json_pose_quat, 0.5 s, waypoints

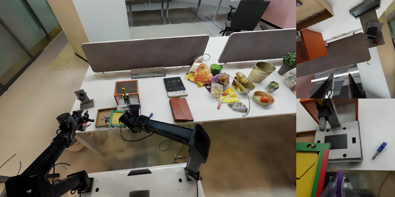R 313 14 163, 69 14 -71, -1 -98 -20, 6. L 393 332 183, 92 -5 -38, 17 94 28, 23. Camera -89 -68 831, 64 -3 -77, -9 -100 -3
{"right": {"position": [0.313, 0.014, 0.163], "rotation": [0.091, -0.924, 0.042, -0.368], "gripper": 0.006}, "left": {"position": [0.393, 0.332, 0.183], "rotation": [0.551, 0.151, 0.818, 0.070], "gripper": 0.023}}

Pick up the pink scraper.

{"right": {"position": [0.280, -0.043, 0.133], "rotation": [0.004, -0.906, -0.014, -0.423], "gripper": 0.000}, "left": {"position": [0.399, 0.360, 0.147], "rotation": [0.427, 0.095, 0.897, 0.058], "gripper": 0.024}}
